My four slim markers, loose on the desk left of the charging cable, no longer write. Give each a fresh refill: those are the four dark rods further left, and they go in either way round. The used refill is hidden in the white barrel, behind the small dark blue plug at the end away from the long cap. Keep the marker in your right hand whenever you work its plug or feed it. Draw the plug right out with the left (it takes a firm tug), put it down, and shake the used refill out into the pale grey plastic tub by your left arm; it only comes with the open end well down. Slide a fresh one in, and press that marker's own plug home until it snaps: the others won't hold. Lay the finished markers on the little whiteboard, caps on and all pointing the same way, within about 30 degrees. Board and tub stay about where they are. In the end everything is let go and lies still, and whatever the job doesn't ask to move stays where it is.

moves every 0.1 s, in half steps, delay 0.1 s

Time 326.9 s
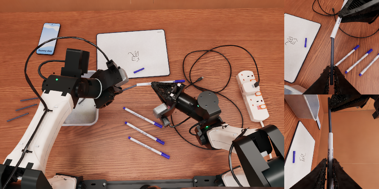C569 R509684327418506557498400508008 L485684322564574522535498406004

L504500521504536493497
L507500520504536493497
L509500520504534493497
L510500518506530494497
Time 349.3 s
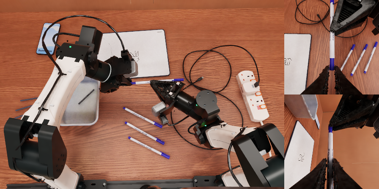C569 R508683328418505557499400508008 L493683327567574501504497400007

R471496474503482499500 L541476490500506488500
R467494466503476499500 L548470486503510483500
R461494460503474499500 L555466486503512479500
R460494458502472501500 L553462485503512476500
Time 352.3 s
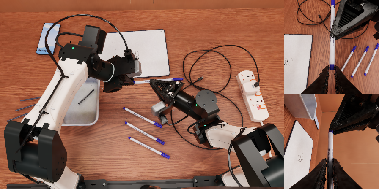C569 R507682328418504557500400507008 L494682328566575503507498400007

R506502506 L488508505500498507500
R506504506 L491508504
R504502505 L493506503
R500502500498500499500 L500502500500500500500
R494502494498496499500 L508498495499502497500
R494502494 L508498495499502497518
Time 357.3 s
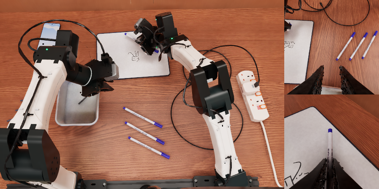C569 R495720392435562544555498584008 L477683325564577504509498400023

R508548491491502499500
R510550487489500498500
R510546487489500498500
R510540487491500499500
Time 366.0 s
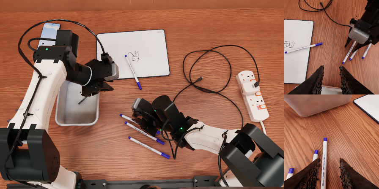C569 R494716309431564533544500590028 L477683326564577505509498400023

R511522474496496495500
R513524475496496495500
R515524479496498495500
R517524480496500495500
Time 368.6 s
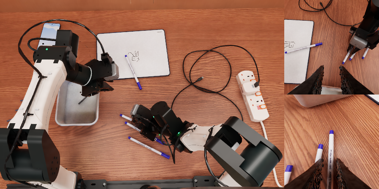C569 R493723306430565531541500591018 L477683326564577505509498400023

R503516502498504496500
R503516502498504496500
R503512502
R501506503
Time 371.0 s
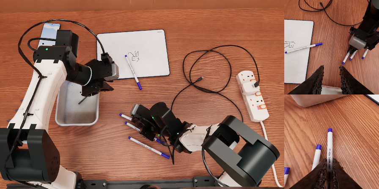C569 R492723307430563534543499590008 L477683326564577504509498400023

R494414534545490503500
R502410536556486500500
R508412537560486496500
R515422537561484495500
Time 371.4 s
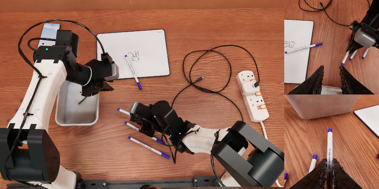C569 R491715310428557541539484591008 L477683326564577504509498400023

R520428533561484492500
R526436527561484492500
R524438522562484490500
R524440522560484489500
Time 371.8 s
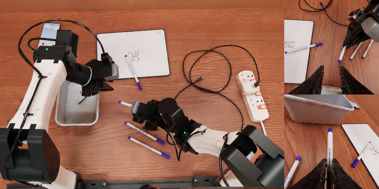C569 R494708316427548550531458585008 L477683326564577504509498400023

R525438520560484489500
R525436520560484489500
R525438517560484489500
R523438516560482489500
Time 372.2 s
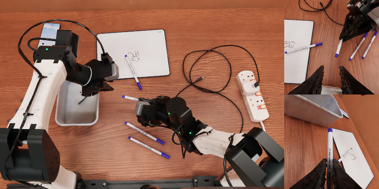C569 R498702320427538557523435572008 L477683326564577504509498400023

R521440512559480486500
R520440510559478486500
R519438507559478486500
R520438505560478489500 L509500501
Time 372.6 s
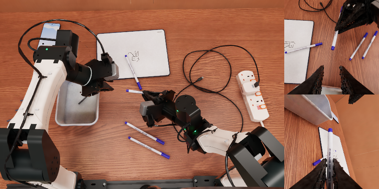C569 R502696325426528562515417554008 L477683326564577504509498400023

R519440504558478488500 L518500501
R516448500554478488500 L531500502
R511460497545480487500 L543500502
R508468495539482489500 L546500502
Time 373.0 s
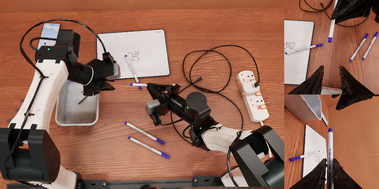C569 R506689328423515563507405531008 L480683326564577505510498400023

R502476492528484491500 L532502501
R502476492525486494500 L525502501
R504474493521488496500 L525502501
R505474496522490499500 L527502502
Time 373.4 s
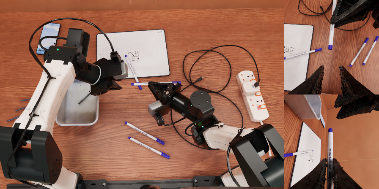C569 R506687329421512560501402521008 L484683326564577505510498401023

R504472498522490499500 L525502501
R503476495517490499500 L522502502
R503474495517492499500 L522502502
R502472497519492500500 L522502502500502500500
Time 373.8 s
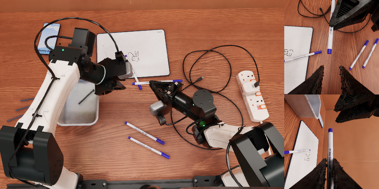C569 R507686329420510559499401515008 L488683326564577505510497401023

R502472497516492500500 L517502503
R502476497513494501500 L511502504
R500478496512494500500 L509498505
R500478496511494502500 L509496505
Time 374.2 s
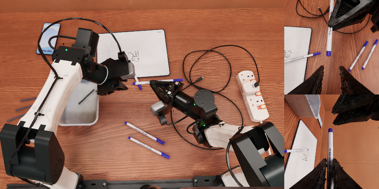C569 R508686329420508559498401512008 L489684326564577503510496401023

R500478496511494502500 L509496505
R499480497508496502500 L507498504
R499484497506496501500 L503500502
R500484500
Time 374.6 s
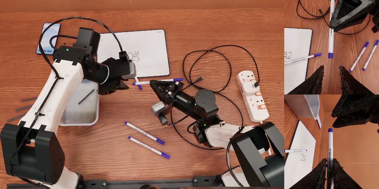C569 R508685329418507557498400510008 L490683327564577504509497400023

R500486500
R500486500
R499488502
R499492502
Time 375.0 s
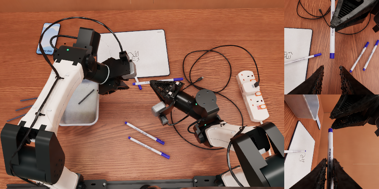C569 R508684328418506556498400508008 L490683327564577504509497400023

R499496502
R501496503
R499496502
R499496502
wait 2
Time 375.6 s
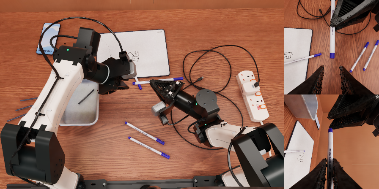C569 R507683329418505557499400507008 L490683327564577504509498400023

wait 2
L507500500
L513500501501502498500
L518502501
L512502500
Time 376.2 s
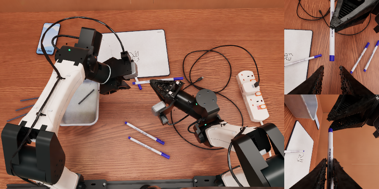C569 R507683329418505557499400507008 L491683327564577504508499400023

L512502500
L513500501
L513500501
L507500500
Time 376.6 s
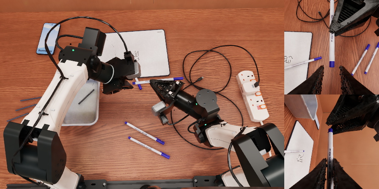C569 R507683329418505557499400507008 L494684327564576504508499400023

hold
hold
hold
hold
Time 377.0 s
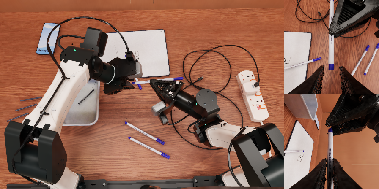C569 R507683329418505557499400507008 L494684327564576504508498400023

hold
L502498501500500500495
L502498501500502500495
L500500500500502500490
L499502497500502500491
L499502497500502500493
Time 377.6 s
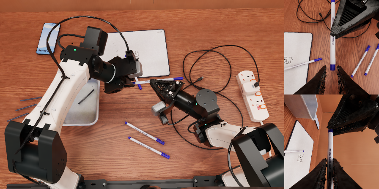C569 R507683329418505557499400507008 L494683328565576504508498400013

L499502497500502500494
L499502497500500500495
L499502497500500500495
L499502497498500499495
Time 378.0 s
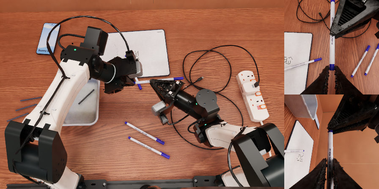C569 R508683329418505557499400507008 L494683328564576504508498400007

L499502497498500499495
L499502497498500499505
L492502498
L484502495
L475502495
L469502493
L461502495
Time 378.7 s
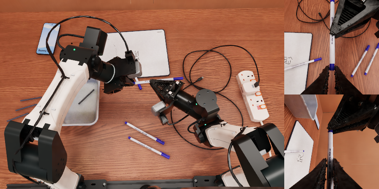C569 R507683328418505556499400507008 L494683327565576503508498400007

R505502503 L455502497
R507504504 L449504500
R512506507498506499500 L443506501504500505500
R516508512498510499500 L438508503505498508500
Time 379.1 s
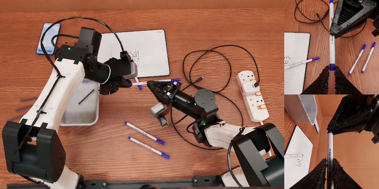C569 R505682327415504552499400506008 L492682326568574501506496400007

R521510515497512498500 L431510506506496510500
R525512520497514498500 L438510507506496510500
R529514522497518498500 L434512510506494513500
R532516524495520497500 L431514510505492515500
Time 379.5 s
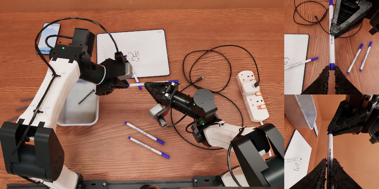C569 R503681325413503549499400505008 L489681325570571499503496400007

R534518525495522497500 L428516511504490516500
R536518529495522497500 L427516513504490516500
R534518525497520498500 L438516507504492516500
R524514514497514498500 L462512498502498513500
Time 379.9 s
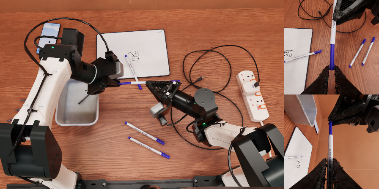C569 R505681327415504553499400506008 L482682326568573503507497400007

R511516502496506500500 L474506496502500508500
R501516494 L477504496
R498512492 L483502497
R497510493 L488502497
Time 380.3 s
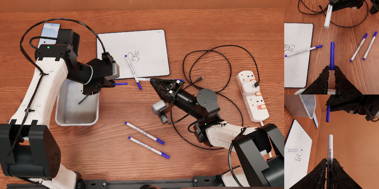C569 R508682329418504558499400506008 L478683326566575503506499400007

R496508495 L491500495
R495506497 L491500495
R495506497 L491500495
R495506497 L491500495
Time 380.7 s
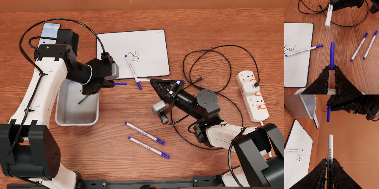C569 R508682329418504558499400507008 L478683326566575503506499400007

R497502498 L492500498
L495500497
L498498496
hold
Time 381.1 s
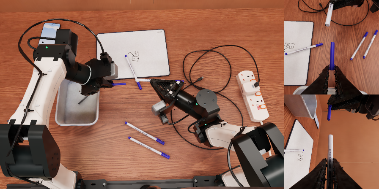C569 R508683329418505558499400507008 L477684326565576503507499400007

hold
hold
hold
hold
hold
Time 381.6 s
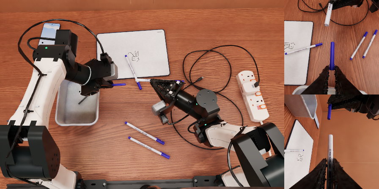C569 R508683329418505558499400507008 L477684326565576503507499400007

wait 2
L507508511
L514516520
L528530540498496499500
L538546557497494498500
L547556558491494499500
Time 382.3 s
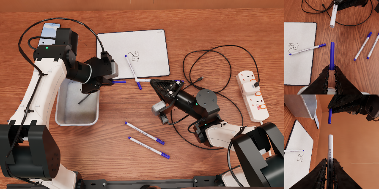C569 R508683329418505557499400507008 L478685329565576507508502400007

L549556562489494498500
L550548572494492499500
L552546577497492498500
L541534557497492498500
